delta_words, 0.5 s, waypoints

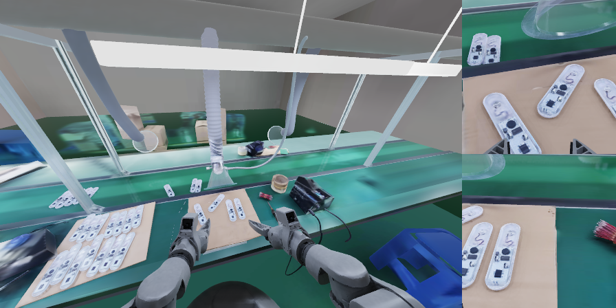R 150 534 360, -25 57 79, 95 0 30, 119. L -121 538 345, 2 56 83, 100 0 -2, 46. Base. Camera 640, 1 49 87, 100 -1 0

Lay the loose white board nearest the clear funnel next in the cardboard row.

R right 0 open 1 L right 10 down 52 away 117 tipnear 1 cw 29 open 1 B500500500
